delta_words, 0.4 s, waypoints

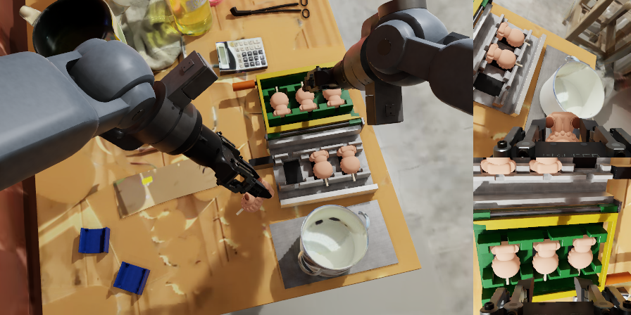R 98 758 424, -28 90 33, -96 -23 -19, 43. L -8 675 204, 56 80 -19, 37 -46 -81, 35. Camera 868, -7 93 35, 100 7 0

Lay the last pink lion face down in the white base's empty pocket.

R right 16 up 42 near 42 tipaway 8 ccw 2 tipleft 23 L right 79 up 82 away 79 tipnear 9 ccw 6 tipright 23 close 35
